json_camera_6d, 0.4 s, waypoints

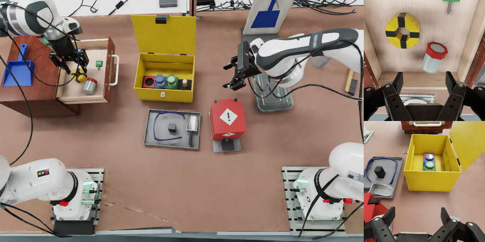R 188 -194 973, -66 18 73, 9 -95 31, 88. L -455 -215 946, 6 61 79, 100 -6 -3, 70. Camera 1038, -5 -32 -95
{"right": {"position": [0.188, -0.194, 0.973], "rotation": [-0.741, -0.272, -0.613, 0.090, -0.946, 0.312], "gripper": 0.088}, "left": {"position": [-0.455, -0.215, 0.946], "rotation": [-0.028, -0.793, 0.609, 0.998, -0.058, -0.029], "gripper": 0.070}}

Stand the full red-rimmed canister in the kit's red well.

{"right": {"position": [0.188, -0.194, 0.973], "rotation": [-0.741, -0.272, -0.613, 0.090, -0.946, 0.311], "gripper": 0.088}, "left": {"position": [-0.474, -0.204, 0.938], "rotation": [-0.013, -0.805, 0.593, 0.999, -0.039, -0.031], "gripper": 0.070}}
